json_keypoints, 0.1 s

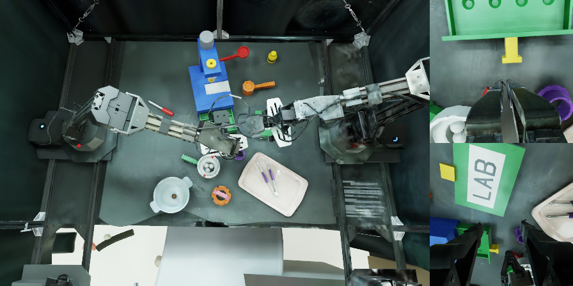R 1 -163 103, 9 23 -97, -97 -22 -14, 48. L -45 -11 36, 27 8 -96, 19 -98 -3, 0. Camera -300 20 983, 27 -1 -96, 1 -100 1
{"right": {"points": [-9.7, -190.7, 219.0, 33.4, -155.7, 107.3, -32.3, -170.5, 98.0]}, "left": {"points": [-77.8, -20.8, 150.8, -42.9, -20.7, 35.6, -46.8, -1.1, 36.2]}}

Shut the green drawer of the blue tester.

{"right": {"points": [-32.8, -190.0, 226.4, 4.8, -165.4, 109.9, -60.6, -186.4, 104.8]}, "left": {"points": [-64.3, -22.7, 142.6, -30.7, -25.5, 27.1, -34.6, -5.9, 27.2]}}
